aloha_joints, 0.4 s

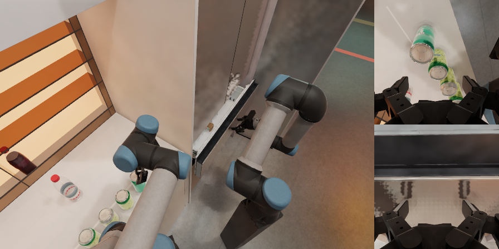R joints -236 -36 121 -178 -35 274, 550 -469 156, 70 43 -58, 52 -85 0, 85. L joints -221 -115 125 -84 -76 41, 305 243 489, -4 36 -93, -99 -11 0, 85. Camera -126 198 1313, 55 -25 -79, -41 -91 0
[-3.850, -2.006, 2.187, -1.470, -1.323, 0.716, 1.00, -4.123, -0.633, 2.110, -3.104, -0.618, 4.784, 1.00]

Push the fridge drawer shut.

[-3.918, -2.005, 2.136, -1.330, -1.286, 0.629, 1.00, -4.048, -0.600, 2.062, -3.190, -0.622, 4.904, 1.00]
